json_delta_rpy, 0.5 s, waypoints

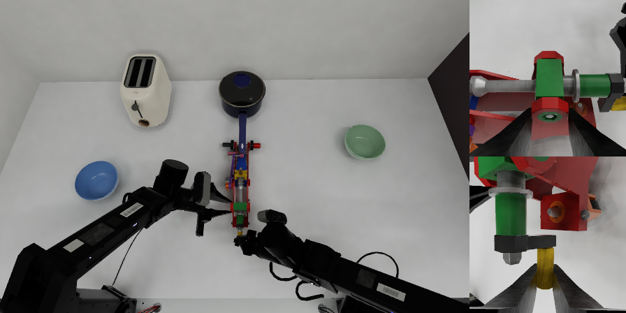R 172 -11 64, 31 65 -69, -3 -72 -69, 12. L 254 24 92, -3 -88 -47, -100 3 1, 26. Camera 56 -1 805, 44 1 -90, 0 -100 -1

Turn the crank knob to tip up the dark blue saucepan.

{"right": {"position": {"x": 5.7, "y": 32.2, "z": 23.9}, "rotation": {"roll": 1.0, "pitch": -1.0, "yaw": -0.6}, "grip": 0.00}, "left": {"position": {"x": 0.0, "y": -0.2, "z": 0.0}, "rotation": {"roll": 0.1, "pitch": 0.0, "yaw": 0.1}, "grip": 0.00}}
